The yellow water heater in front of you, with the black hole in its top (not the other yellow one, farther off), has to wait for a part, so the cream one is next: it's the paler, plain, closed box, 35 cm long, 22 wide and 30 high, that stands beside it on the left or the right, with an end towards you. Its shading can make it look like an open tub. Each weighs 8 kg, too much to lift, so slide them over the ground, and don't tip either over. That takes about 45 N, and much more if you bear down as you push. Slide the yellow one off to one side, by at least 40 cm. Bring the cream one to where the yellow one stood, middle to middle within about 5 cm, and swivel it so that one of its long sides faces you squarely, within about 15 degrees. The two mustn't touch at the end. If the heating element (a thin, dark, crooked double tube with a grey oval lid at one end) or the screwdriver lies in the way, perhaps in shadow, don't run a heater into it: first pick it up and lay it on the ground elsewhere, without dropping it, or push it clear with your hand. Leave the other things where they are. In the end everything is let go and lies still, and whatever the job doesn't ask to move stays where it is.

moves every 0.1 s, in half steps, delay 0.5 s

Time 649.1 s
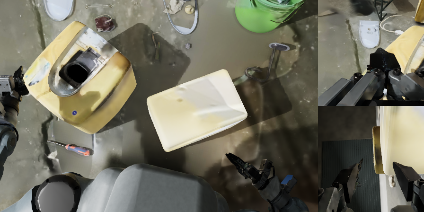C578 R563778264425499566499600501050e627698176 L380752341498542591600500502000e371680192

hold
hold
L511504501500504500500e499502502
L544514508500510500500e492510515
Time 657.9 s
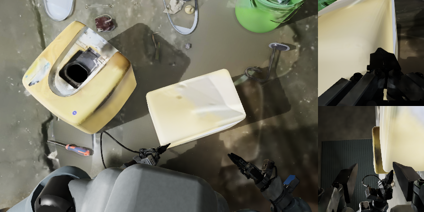C578 R564778264425499566499600500050e627697176 L511794276580525555549525417000e382726204

L466484564509494495500
L467484566511494495500
L467484566511494495500
L500500500500500500500
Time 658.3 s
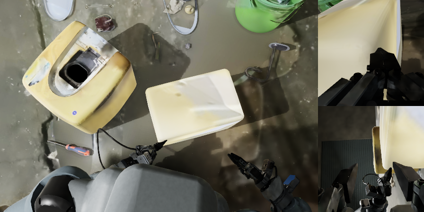C578 R564778264425499566499600500050e627697176 L508794279580524556550524417000e380725205

L500500500500500500500
L505494496
L503500495
L503502495
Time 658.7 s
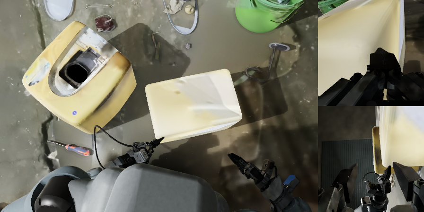C578 R564778264425499566499600500050e627697176 L505793282581520555550524417000e379725208

L503502495
L503502495
L501502498
L501502498
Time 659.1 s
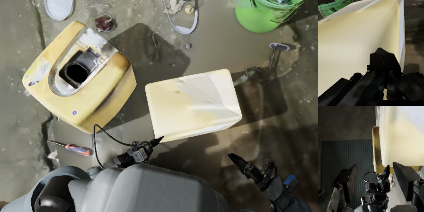C578 R564778264425499566499600500050e627697176 L505793283582519555550524417000e379725209

hold
L496496514504496499500
L490490530508490498500
L487488535506490498500
L486486539503490497500
L485484542506490498500
L484482546506490498500
L483482549506490498500
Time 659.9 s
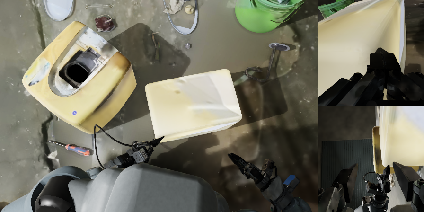C578 R564778264425499566499600500050e627697176 L506793283581518556551525418000e379725208

L479480552506488498500
L478480554507488496500
L477480557507490496500
L474480562509490495500
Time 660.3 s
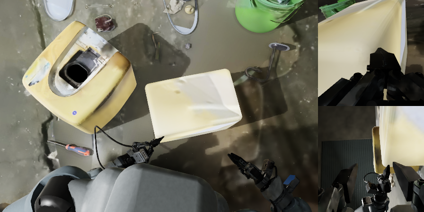C578 R564778264425499566499600500050e627697176 L506793283581517556552525418000e380726207

L472480562510492497500
L472480562509492495500
L472480562509492495500
L471480565509492495500
L471480565509492495500
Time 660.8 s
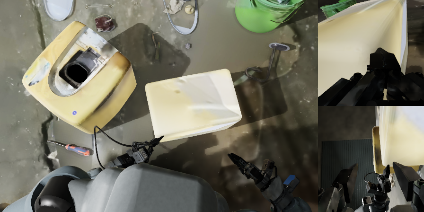C578 R564778264425499566499600500050e627697176 L505792283581516557553524418000e380726207

L469480567509490495500
L468480570509492495500
L468480570509492495500e494504529
L467480572509492495500
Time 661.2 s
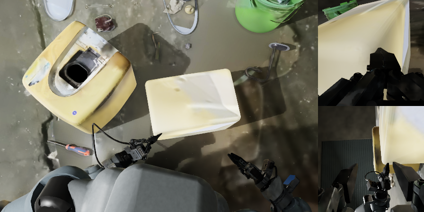C578 R564778264425499566499600500050e627697176 L503792286581514556552524418000e379726209

L468482570509492493500
L500500500500500500500
L500500500500500500500
L503496497
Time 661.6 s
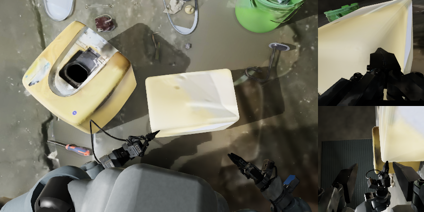C578 R564778264425499566499600500050e627697176 L501792289582511556552525418000e379726212

L503498497
hold
hold
hold
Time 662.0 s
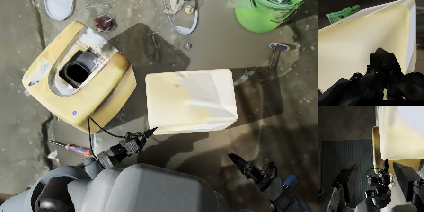C578 R564778264425499566499600500050e627697176 L499792292583509556552525418000e378726214

L500500492
L500500485
L501506489500502500500
L499510496500504500500
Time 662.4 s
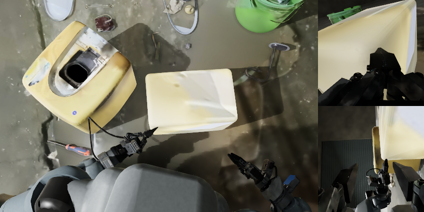C578 R564778264425499566499600500050e627697176 L500792291582509556553525419000e378727213

L496508509
L497504520
L494494529502498499500
L487486535504492499500e498500513
L484484538503490497500
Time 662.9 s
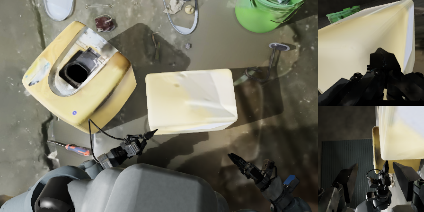C578 R564778264425499566499600500050e627697176 L500792290583509555552525418000e379726213

L483482542505490496500
L482482545505490496500
L481482549506490498500
L481480551506490498500
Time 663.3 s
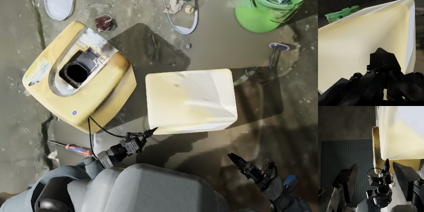C578 R564778264425499566499600500050e627697176 L499793291583509555551525418000e379727215

L480478554505488496500
L477478557507488496500
L475478559507488496500
L476478561507490496500
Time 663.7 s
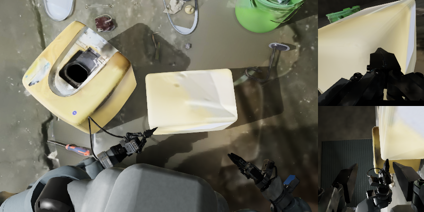C578 R564778264425499566499600500050e627697176 L499793292583508555552525418000e378727215

L475478563507490496500
L475478563507490496500
L475478563507492496500
L475478563509492495500e497504526
L473478566509492495500
L473480566507492494500
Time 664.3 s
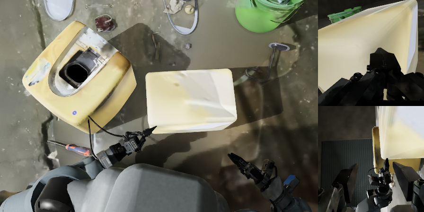C578 R564778264425499566499600500050e627697176 L498793293583507556553524419000e378727216

L476480561507492494500
L476480561505492496500
L476480563506494498500
L475478565506494498500
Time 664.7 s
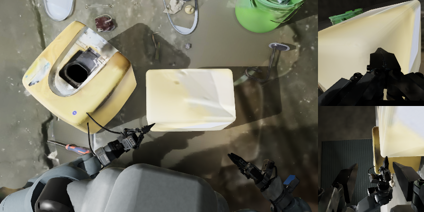C578 R564778264425499566499600500050e627697176 L497792296583505555552525418000e378728219

L474478568505492496500
L475480565505490496500
L475480565506490498500
L477478565506488498500
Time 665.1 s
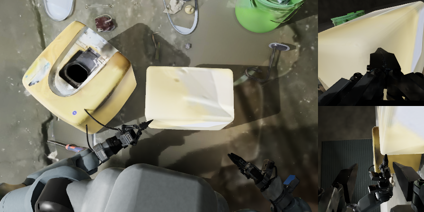C578 R564778264425499566499600500050e627697176 L495792300584503554552525418000e377728221

L476478567506488498500
L474478568503486497500
L474478570506486498500
L481484551504492499500
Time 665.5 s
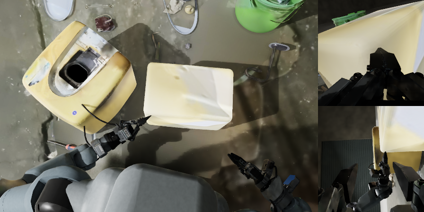C578 R564778264425499566499600500050e627697176 L493792304584503554551525418000e377728224

L486488537504494499500
L489492526504496501500e504504493
L490494522e505504490
L493496519501496502500
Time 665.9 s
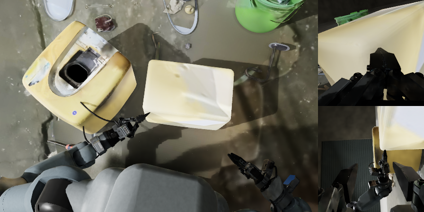C578 R564778264425499566499600500050e627697176 L492792307584503555553524419000e377728225

L494500514
L496502509501500502500
L497504505
L497504505
